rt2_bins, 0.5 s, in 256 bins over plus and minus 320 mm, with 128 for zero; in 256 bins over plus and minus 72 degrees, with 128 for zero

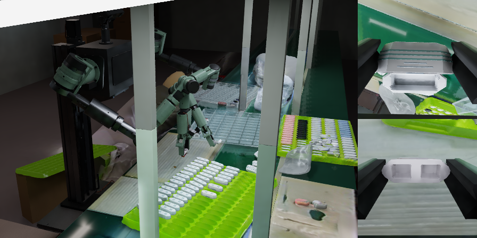R 385 -86 74, 0 1 -100, -4 -100 -1, 54. L 480 76 55, 55 -17 -82, -16 94 -30, 62. Camera 938 -1677 846, -32 88 -34, 94 34 0

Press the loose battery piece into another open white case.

0 138 132 130 128 129 108 85 109 108 112 162 98 88 57
